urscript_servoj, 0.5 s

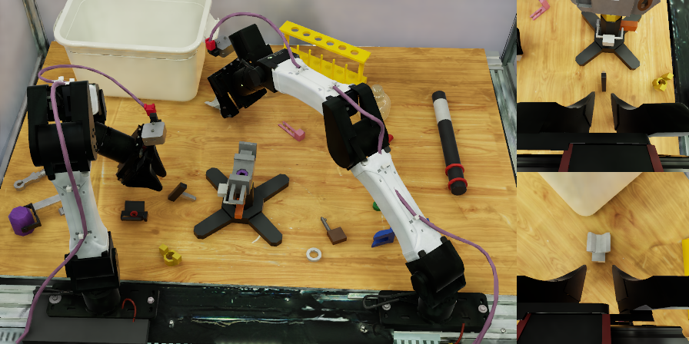R joints 36 152 136 -32 -8 -8, 508 90 41, 46 50 -73, 74 -68 0, 50. L joints 9 99 56 -61 55 107, 261 227 73, 0 -83 -56, -100 0 1, 32. Camera -668 0 1199, 64 2 -77, 3 -100 0
servoj([0.6367, 2.6596, 2.3807, -0.5560, -0.1329, -0.1462]) # right
rq_move(113) # right
servoj([0.1596, 1.7242, 0.9777, -1.0710, 0.9541, 1.8639]) # left
rq_move(163) # left

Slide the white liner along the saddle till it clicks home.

servoj([0.6449, 2.7188, 2.4227, -0.5262, -0.1155, -0.1197]) # right
rq_move(161) # left
